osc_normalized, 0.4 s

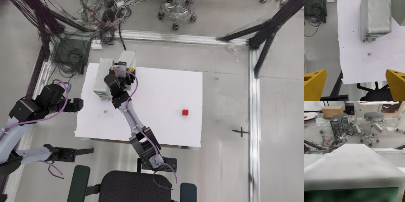R 505 -63 206, 93 -1 -37, -1 -100 0, 81. L 284 163 265, 41 -8 -91, -5 -100 6, 92. Camera 118 -255 1075, 24 2 -97, 9 -100 0

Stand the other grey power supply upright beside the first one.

[-0.245, 0.011, -0.295, 0.024, -0.256, -0.026, 0.15, 0.000, 0.000, 0.000, 0.003, 0.006, 0.008, -1.00]
